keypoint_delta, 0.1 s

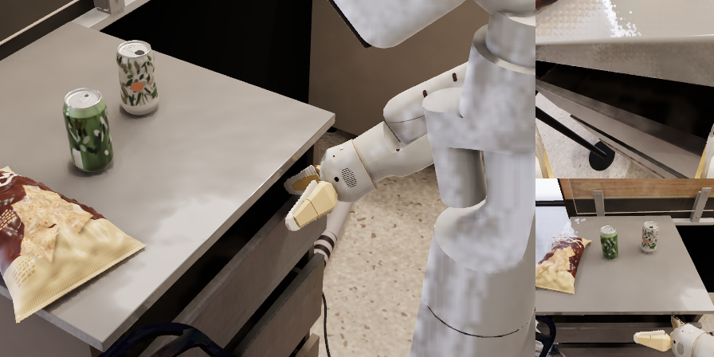R 21 862 992, -88 45 -16, 1 35 94, 161. Camera 777, 0 63 78, 100 0 0

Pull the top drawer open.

R493503503501501500500500500
